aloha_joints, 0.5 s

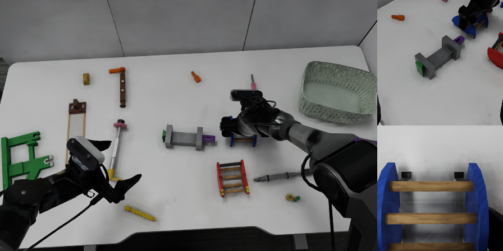R joints 27 119 -71 -17 35 43, 392 -145 31, 29 -2 -96, -5 -100 1, 83. L joints -1 60 -28 -66 39 92, 248 166 202, 52 -60 -60, -75 -66 0, 100. Camera 14 11 861, 43 0 -90, -4 -100 -2
[-0.014, 1.041, -0.493, -1.143, 0.675, 1.601, 1.00, 0.468, 2.078, -1.242, -0.303, 0.602, 0.744, 0.83]

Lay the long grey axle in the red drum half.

[-0.014, 1.041, -0.493, -1.143, 0.675, 1.601, 1.00, 0.438, 1.930, -1.229, -0.233, 0.741, 0.711, 0.84]
